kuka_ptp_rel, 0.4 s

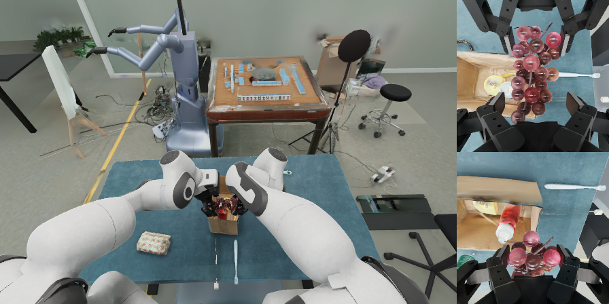R joints 2 -24 16 -150 39 126 36, 374 -46 260, -2 42 -91, -100 -4 0, 62. L joints -32 -26 9 -152 -22 136 33, 372 31 268, 4 -37 -93, -100 -4 -3, 80. Camera -117 -55 1086, 69 4 -72, 2 -100 -3

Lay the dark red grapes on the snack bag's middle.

R: PTP_REL {A1 0.00, A2 0.00, A3 0.00, A4 0.00, A5 0.00, A6 0.00, A7 -0.09}
R: GRIP(21.8)
L: PTP_REL {A1 0.04, A2 0.06, A3 -0.06, A4 0.03, A5 -0.03, A6 0.03, A7 -0.01}
L: GRIP(79.7)
